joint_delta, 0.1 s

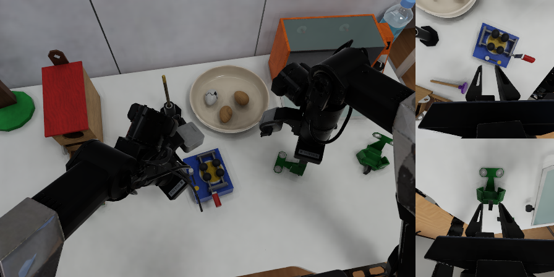R joints 24 121 -109 83 -3 -35, 301 -206 87, -6 -9 -99, 86 -51 -1, 34. L joints -36 108 -82 36 -11 22, 306 65 91, 23 -41 -88, -88 -48 0, 29. Camera 82 49 673, 44 -8 -89, -18 -98 0

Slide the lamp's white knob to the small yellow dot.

R502499497501501500501 L500500500500500500499
